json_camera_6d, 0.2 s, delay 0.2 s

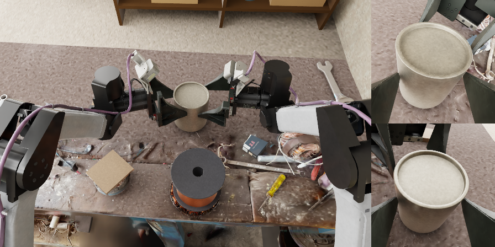R 52 -64 767, -98 -10 17, 17 -89 43, 87. L -22 -59 771, 95 -20 23, 31 65 -70, 87. Camera 715, 0 -55 -84
{"right": {"position": [0.052, -0.064, 0.767], "rotation": [-0.105, -0.450, -0.887, 0.167, -0.887, 0.430], "gripper": 0.087}, "left": {"position": [-0.022, -0.059, 0.771], "rotation": [0.005, -0.736, -0.677, 0.308, 0.645, -0.699], "gripper": 0.087}}

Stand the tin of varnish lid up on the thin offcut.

{"right": {"position": [0.032, -0.072, 0.733], "rotation": [-0.071, -0.366, -0.928, 0.109, -0.927, 0.358], "gripper": 0.083}, "left": {"position": [-0.010, -0.072, 0.733], "rotation": [-0.017, -0.681, -0.732, 0.267, 0.702, -0.660], "gripper": 0.082}}
